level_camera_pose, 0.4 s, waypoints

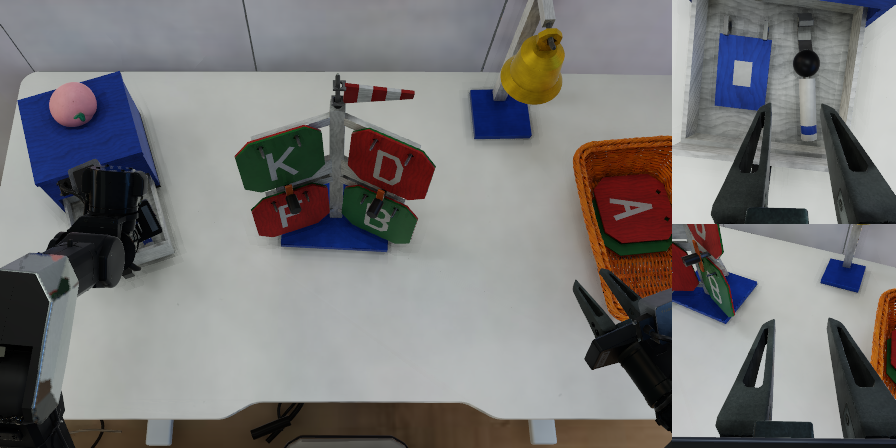R 301 766 223, -37 27 89, 92 1 39, 34. L -317 944 372, -24 82 51, 90 -2 44, 33. Camera 1035, 0 93 36, 100 0 0
R575691306463527589592501539034 L421736343476582551590498544033

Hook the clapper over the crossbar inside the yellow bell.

L422752349476587544588500548032
